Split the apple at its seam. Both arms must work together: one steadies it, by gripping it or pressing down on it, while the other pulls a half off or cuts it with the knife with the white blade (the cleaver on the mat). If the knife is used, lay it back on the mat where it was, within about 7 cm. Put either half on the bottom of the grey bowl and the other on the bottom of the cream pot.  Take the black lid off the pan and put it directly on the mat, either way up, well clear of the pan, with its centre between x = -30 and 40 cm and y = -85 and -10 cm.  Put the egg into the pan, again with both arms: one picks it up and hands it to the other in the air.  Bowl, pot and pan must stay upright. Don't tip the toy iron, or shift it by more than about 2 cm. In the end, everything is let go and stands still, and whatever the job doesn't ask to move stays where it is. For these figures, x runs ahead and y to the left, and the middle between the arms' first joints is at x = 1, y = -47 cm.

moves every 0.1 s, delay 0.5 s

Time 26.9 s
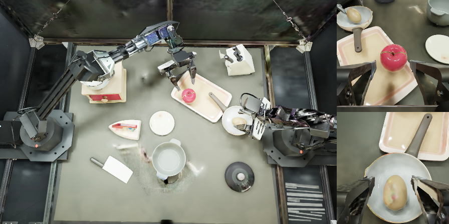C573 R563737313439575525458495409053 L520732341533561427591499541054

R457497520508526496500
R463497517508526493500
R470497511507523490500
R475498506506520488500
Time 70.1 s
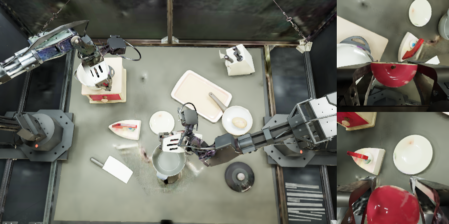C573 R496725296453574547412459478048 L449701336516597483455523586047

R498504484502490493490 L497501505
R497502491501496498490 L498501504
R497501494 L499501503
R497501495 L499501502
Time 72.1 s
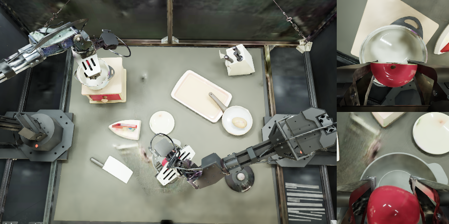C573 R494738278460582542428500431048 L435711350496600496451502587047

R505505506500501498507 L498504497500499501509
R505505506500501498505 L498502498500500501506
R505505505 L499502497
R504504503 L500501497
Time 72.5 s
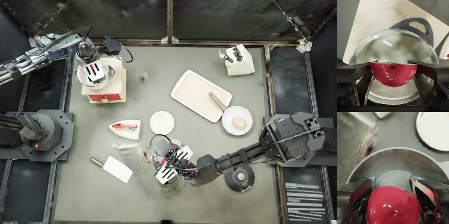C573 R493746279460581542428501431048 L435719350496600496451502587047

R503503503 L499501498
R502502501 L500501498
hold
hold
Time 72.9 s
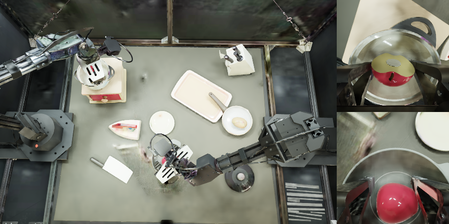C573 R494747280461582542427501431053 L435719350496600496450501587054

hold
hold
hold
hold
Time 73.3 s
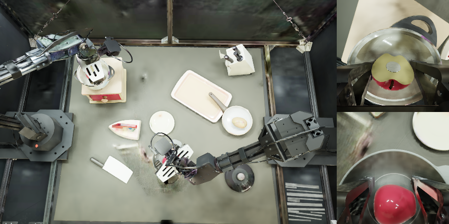C573 R494747280462582543427501432053 L434720350495600496450501587054

R499491500 L497498499
R498481500 L495495497
R498461501 L493491497
R495442500500501503500 L493489497
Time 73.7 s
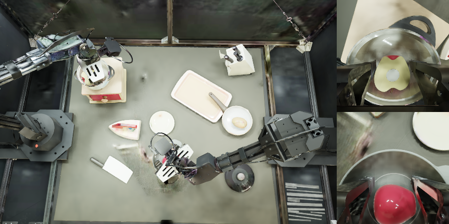C573 R494747280462582542427501432053 L434720350495600496450501587054

R508430500499502505500 L494488497
R524430500499502505500 L495487498
R541441501499501504500 L495487499
R550453502499500503500 L497486500
R543468504 L498484502
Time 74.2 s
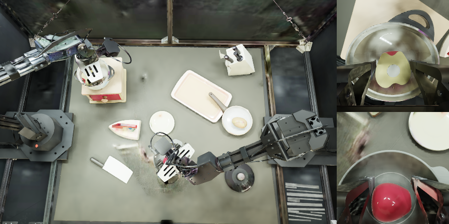C573 R496743281465583543428506431053 L433718349495600496450501587054

R533478503 L499484502
R517487501 L500488503
R506492499 L500492503
R501494498 L501494504
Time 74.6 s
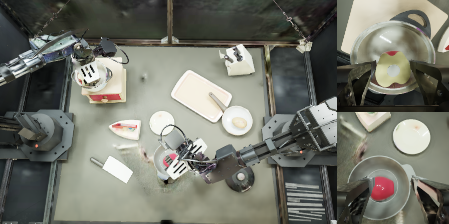C573 R506724282464582544426504432053 L431715347494600495450501587054

R499494498 L501495504
R499494498 L501495504
R498494498 L501495504
R499495498 L501496504
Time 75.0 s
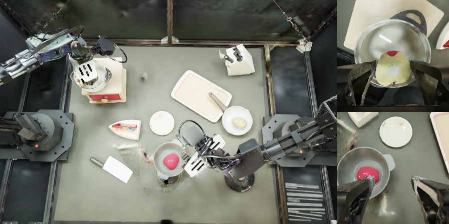C573 R517718284463582543427503432053 L430712346494600495450501587054

R499496499 L500498503
R499498500
R499499499
hold
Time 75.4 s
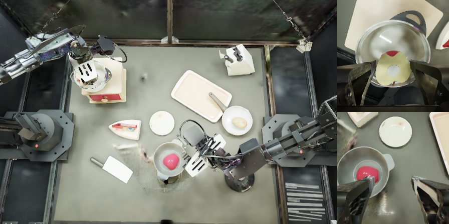C573 R517718284463582543427503432053 L431712347494600495450501587054

hold
L500490500
L501479500
L496468495
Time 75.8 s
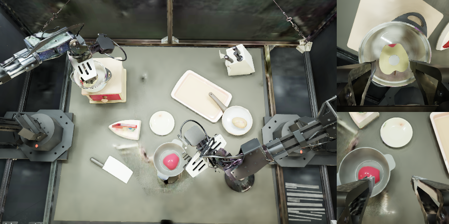C573 R517717283462582543427502432053 L431711347495600496450501587054

L492462490499501500500
L479461477
L469462465
L470472466
L476484472
L486496483
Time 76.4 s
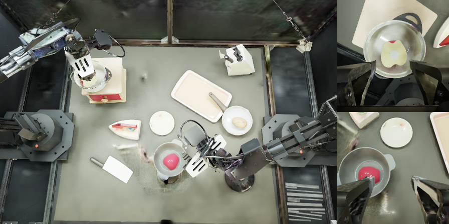C573 R517717283462582543427502432053 L430703347495600496450501587054

L494502491
L498505495
L499506496
L500505497
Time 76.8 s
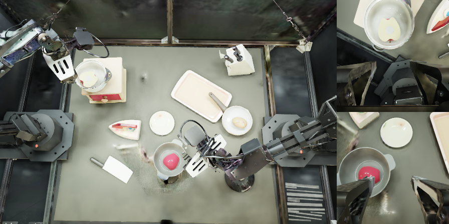C573 R517717283462582543427502432053 L421690338497600497450501587054

L500505497
L500504498
L500503499
L500502500
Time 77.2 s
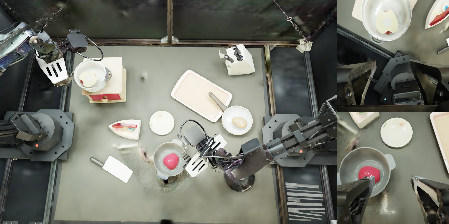C573 R517717283462582543427502432053 L418689335497600497451501587054

hold
hold
hold
hold
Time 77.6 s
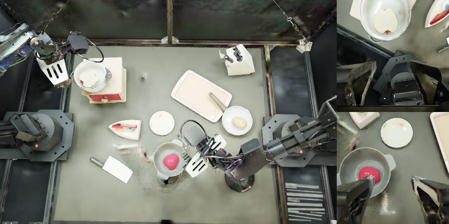C573 R517717283462582543427502432053 L418690335496600496451502587054

hold
hold
hold
hold
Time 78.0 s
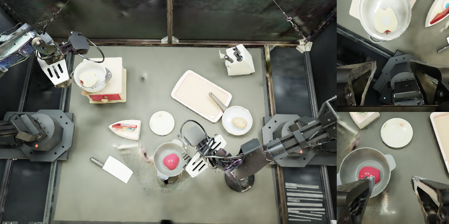C573 R517717283462582543427502432053 L418690335495600495451502587054

hold
hold
hold
hold
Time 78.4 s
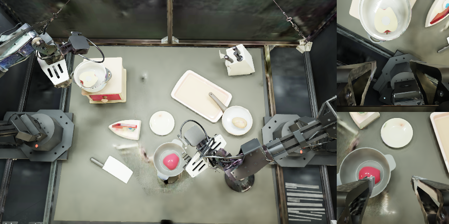C573 R517717283462582543427502432053 L418690335495600495451502587054

hold
hold
hold
hold
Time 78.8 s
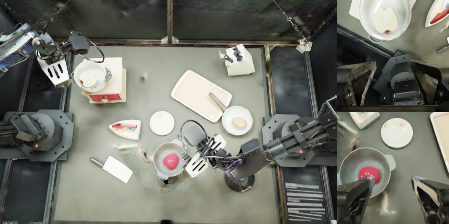C573 R517716283462582543427502432053 L418690335495600495451502587054

done
